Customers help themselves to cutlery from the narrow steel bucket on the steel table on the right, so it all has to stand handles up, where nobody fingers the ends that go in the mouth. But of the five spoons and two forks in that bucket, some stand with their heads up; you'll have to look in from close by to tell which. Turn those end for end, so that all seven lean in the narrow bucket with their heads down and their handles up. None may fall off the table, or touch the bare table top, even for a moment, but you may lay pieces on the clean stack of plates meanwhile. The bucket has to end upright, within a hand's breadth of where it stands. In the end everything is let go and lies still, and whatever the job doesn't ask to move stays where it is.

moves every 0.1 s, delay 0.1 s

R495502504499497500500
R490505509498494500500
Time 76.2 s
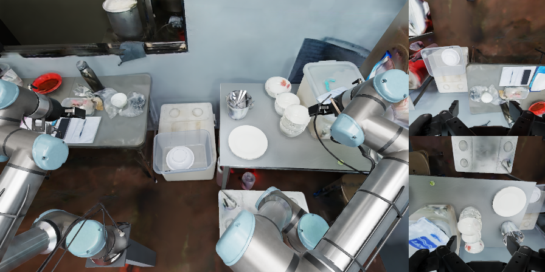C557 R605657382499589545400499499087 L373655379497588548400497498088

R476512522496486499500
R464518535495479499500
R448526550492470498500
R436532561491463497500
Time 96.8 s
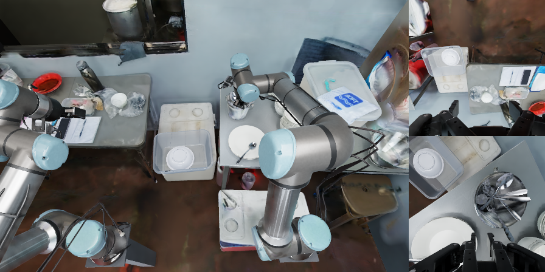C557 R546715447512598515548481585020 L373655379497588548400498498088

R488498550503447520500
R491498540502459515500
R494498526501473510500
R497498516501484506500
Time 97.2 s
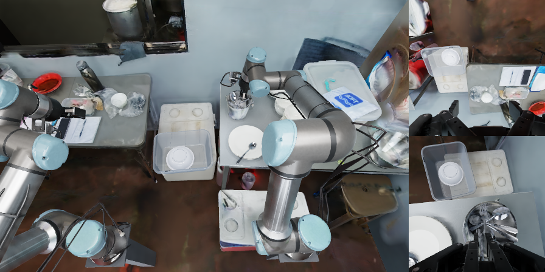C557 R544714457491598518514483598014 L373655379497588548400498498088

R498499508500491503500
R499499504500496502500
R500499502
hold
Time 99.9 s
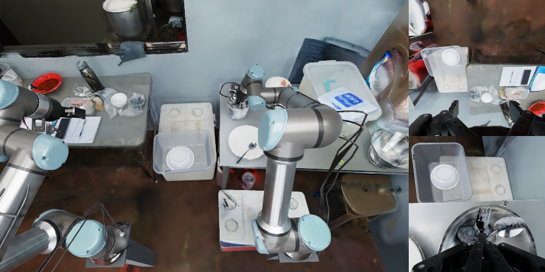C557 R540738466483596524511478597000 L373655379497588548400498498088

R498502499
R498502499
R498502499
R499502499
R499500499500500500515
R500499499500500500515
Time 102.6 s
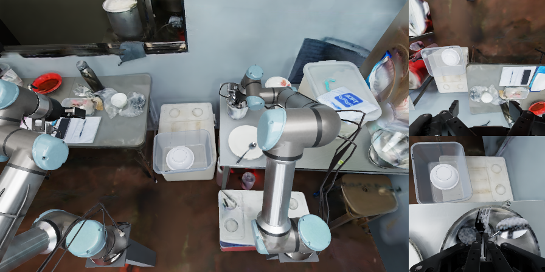C557 R539739466483596524512478597006 L373655379497588548400498498088

R499501500500500500494
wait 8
R498495499
R496489499
R490479498
R485469498
R480461498
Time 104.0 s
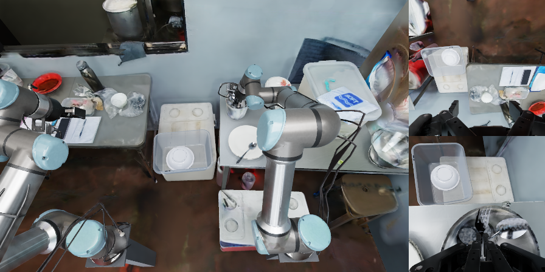C557 R538738466483596523512479597006 L373655379497588548400498498088

R477457498
R478455498
R478453498
R482445498
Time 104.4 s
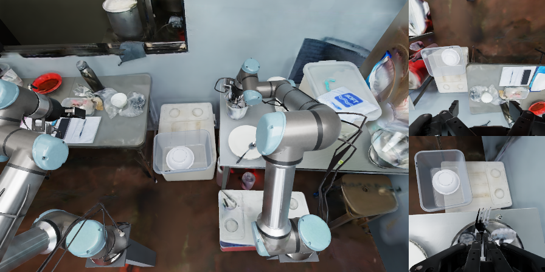C557 R533729465483596523512479597006 L373655379497588548400498498088

R486437498
R491429499
R495424499
R497433499
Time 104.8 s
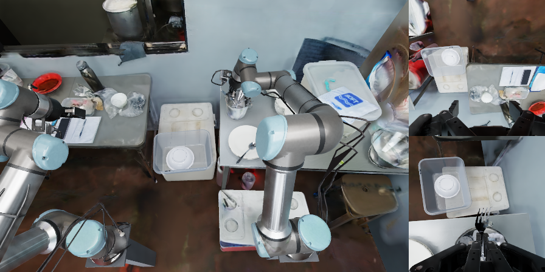C557 R529713465483596523512479597006 L373655379497588548400498498088

R499444499
R500462499
R500475500
R501485500
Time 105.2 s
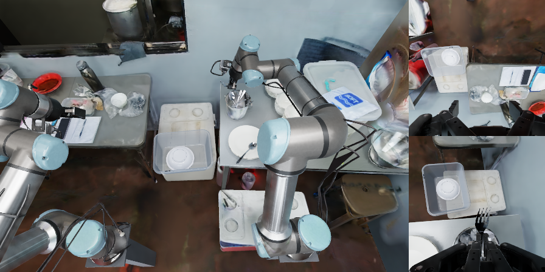C557 R528702465483596523512479597006 L373655379497588548400498498088

R501491500
R501494500
R501496500
R501497500
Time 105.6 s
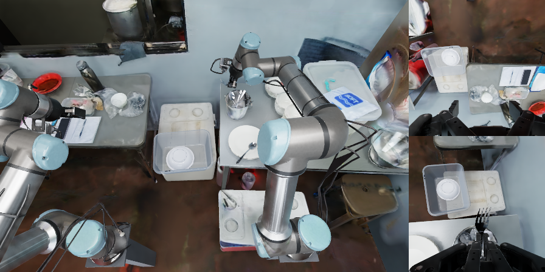C557 R528700465483596523512479597006 L373655379497588548400498498088

R501498500
hold
hold
hold
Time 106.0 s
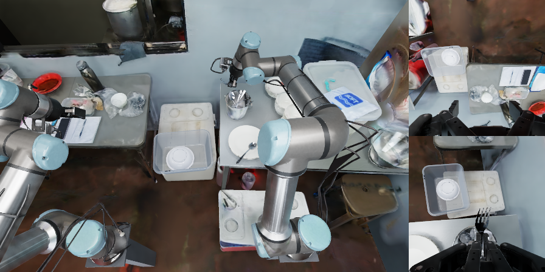C557 R528699465483596524512478597006 L373655379497588548400498498088

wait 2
R501502497500504498494
R502503493500508496494
R505507484499519491494
R507509474498530487494
R511513463494543482494
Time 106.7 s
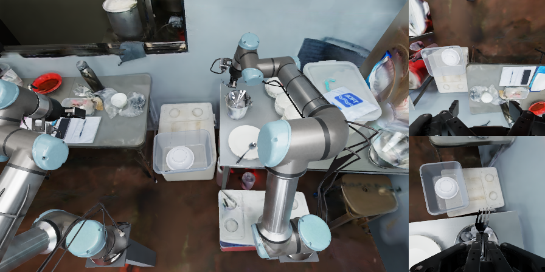C557 R529700464488596524518478596006 L373655379497588548400498498088

R515516454492553478494
R517517447487560476494
R518518444484564475494
R518519442480566476494
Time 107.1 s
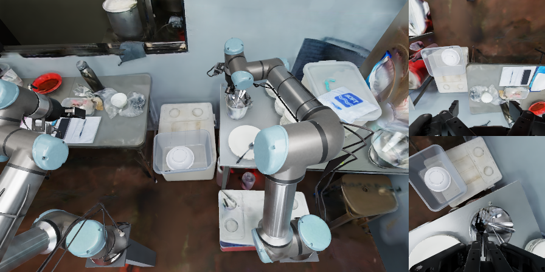C557 R532704453512598516552480583006 L373655379497588548400498498088

R517520441478567478494
R517523438475568483494
R517527435473569487494
R516535432472572494494
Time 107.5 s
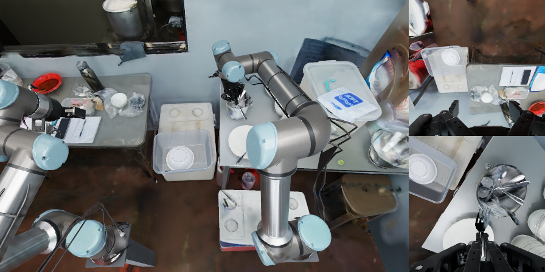C557 R536709439529595485586481547006 L373655379497588548400498498088

R517542429472574500494
R516551426475577506494
R516558424477578510494
R515565426481576513494
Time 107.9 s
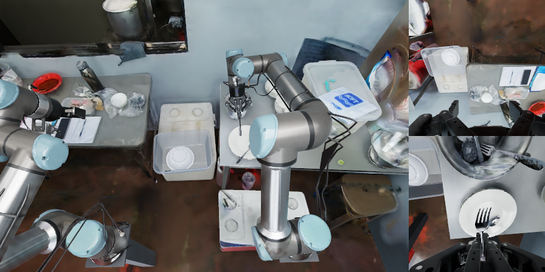C557 R541721420504586449598486485006 L373655379497588548400498498088

R514571430485574515494
R510571447489556512494
R506569464493539509494
R502556479496523506494
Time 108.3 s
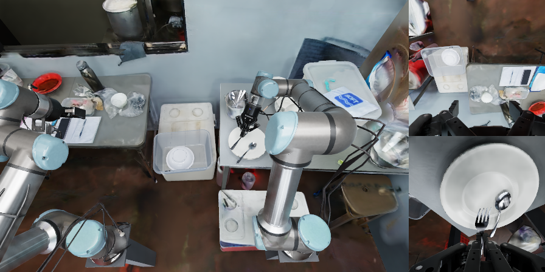C557 R543735406468579447579492440006 L373655379497588548400498498088

R501544489498512503494
R500532494499506502494
R500525497
R499517498499501500518
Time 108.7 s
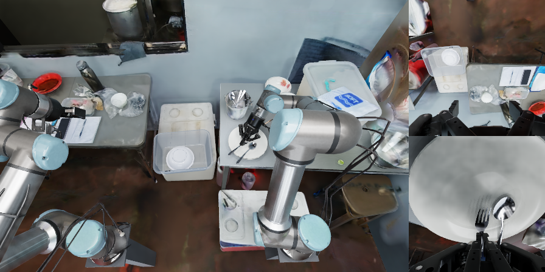C557 R544747402458577451570493429006 L373655379497588548400498498088

R499512499499500500518
R499508499500500500518
R499505499500500500518
R499504499500500500509
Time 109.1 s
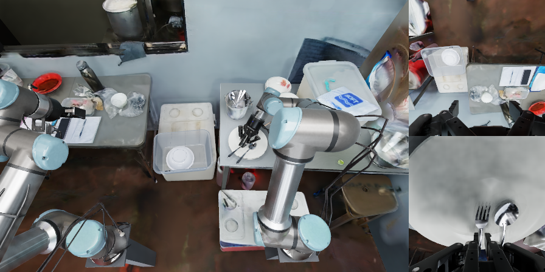C557 R544750402458577451570493429019 L373655379497588548400498498088

R499503499
R499502499
hold
hold
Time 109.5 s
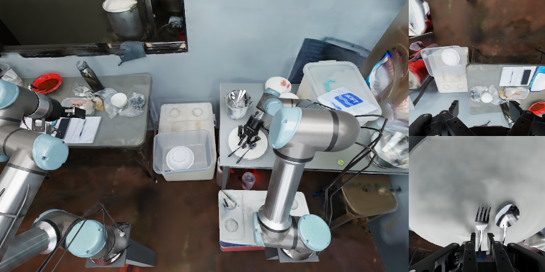C557 R544751402458577451570493429024 L373655379497588548400498498088

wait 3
R502492502
R503485503
R505464512501496498500
R506445521504493497500
R502430540511479491500
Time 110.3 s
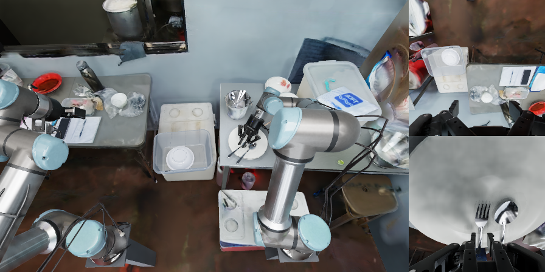C557 R544747403458576451570493429024 L373655379497588548400498498088

R496420557518467486500
R491420572526456484500
R487421582531448483500
R485434589535445485500
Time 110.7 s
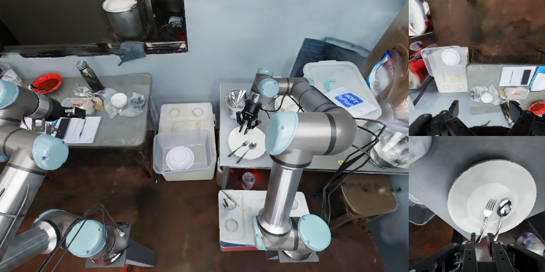C557 R544728417482588455587493451024 L373655379497588548400498498088

R484445594537442487500
R484461598539442491500
R484473600540441495500
R485483595538445499495
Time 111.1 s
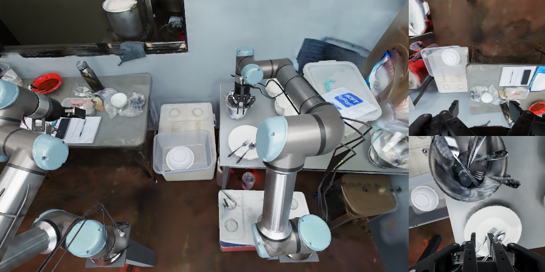C557 R541717437505597478599492489024 L373655379497588548400498498088

R486489590536448502495
R489494571529459503494
R492496555522468504490
R496498536514479503500
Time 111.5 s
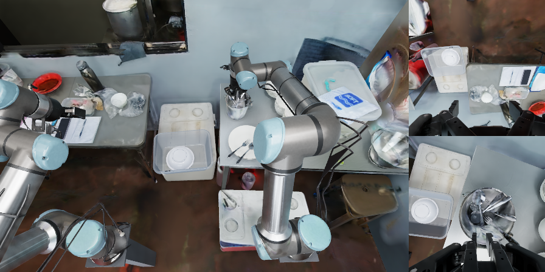C557 R538714460507599514594489532019 L373655379497588548400498498088

R499499522508488502500
R500499512504494501500
R501500506502497500500
R501500503
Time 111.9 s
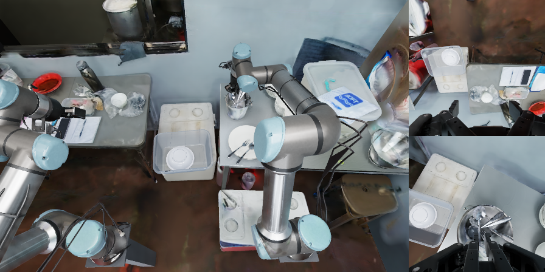C557 R538714465504598520591488540014 L373655379497588548400498498088

hold
hold
hold
hold
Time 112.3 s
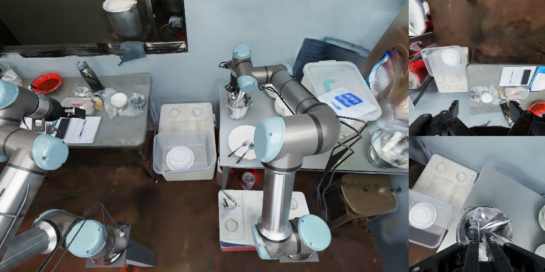C557 R538714465504598521590488541014 L373655379497588548400498498088

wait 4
R499506501
R498513503498499499500
R497527507497498498500
R496539511496497496500
R497546512497498497500
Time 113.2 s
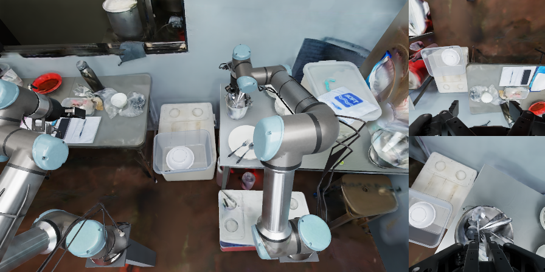C557 R538718466505598519590487542014 L373655379497588548400498498088

R498551512498498497500
R499547511
R500542509
R500535507
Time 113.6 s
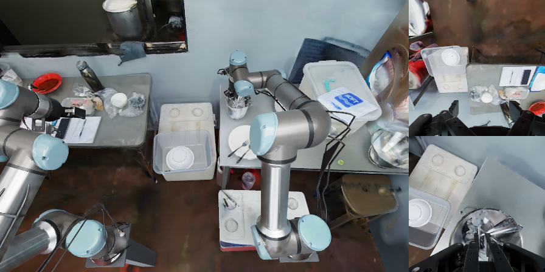C557 R538729469507598518589486543014 L373655379497588548400498498088

R500528505
R500523504
R500519504
R500514503
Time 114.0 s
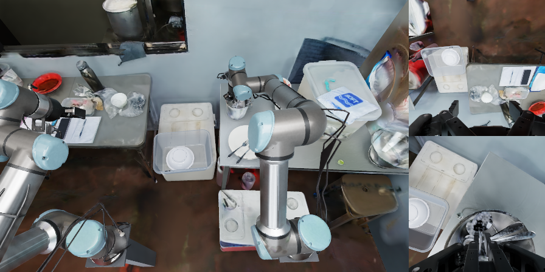C557 R538736470507598517589486544014 L373655379497588548400498498088

R500510502
R500506502500500500486
R500504501500500500486
R500502501500500500486
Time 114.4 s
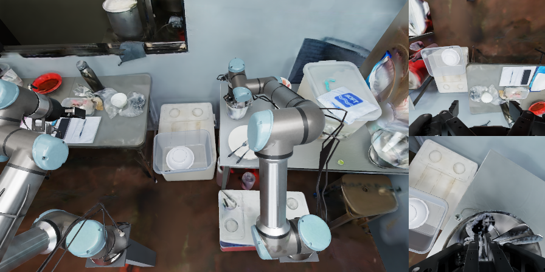C557 R538739471507598517589486544014 L373655379497588548400498498088

hold
R500500501500500500494
R500500501500500501494
R499494502500500500494
R498489503
R494479508
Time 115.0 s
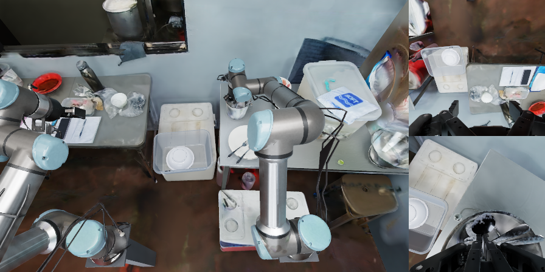C557 R538739471507598517589486544006 L373655379497588548400498498088

R490470513
R486464518
R483460520
R483458520
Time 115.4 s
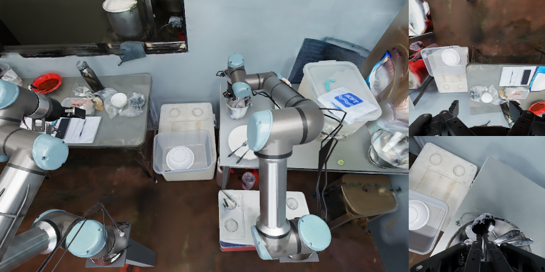C557 R537733474507598517589486543006 L373655379497588548400498498088

R484456519
R487448516
R489440512
R492431508
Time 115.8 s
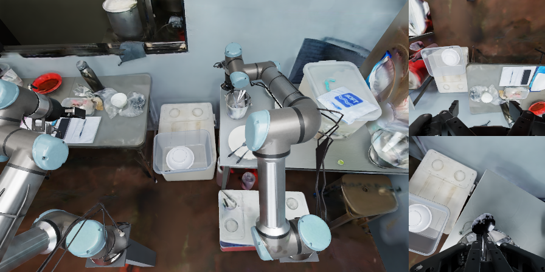C557 R533723479507598517589486543006 L373655379497588548400498498088

R495426504
R497434502
R498443500
R498460499
